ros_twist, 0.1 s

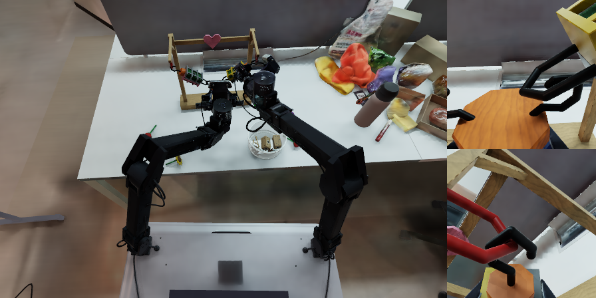R 537 -39 292, 94 30 -14, 5 -54 -84, 38. L 526 46 201, 99 8 -12, 8 -100 0, 52. Camera -95 13 865, 48 2 -87, 1 -100 -1

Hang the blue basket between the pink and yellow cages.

right_twist: {linear: {x: 0.000, y: -0.006, z: -0.009}, angular: {x: -0.16, y: -0.01, z: 0.00}}
right_gripper: {position: 0.000}
left_twist: {linear: {x: -0.001, y: -0.003, z: 0.003}, angular: {x: -0.02, y: -0.02, z: -0.01}}
left_gripper: {position: 0.011}
